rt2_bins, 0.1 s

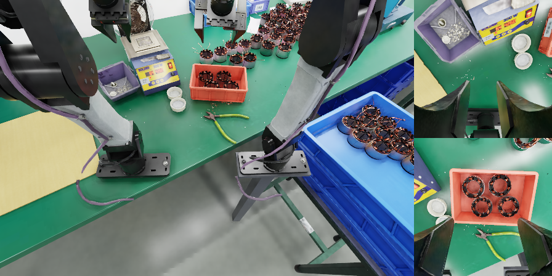R 325 -47 204, 52 0 -85, -6 -100 -3, 85. L 269 215 242, 47 1 -88, 1 -100 0, 35. Camera -253 17 544, 54 -4 -84, -4 -100 2

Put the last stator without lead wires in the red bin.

0 128 128 128 128 127 128 0 128 128 128 128 128 128 154
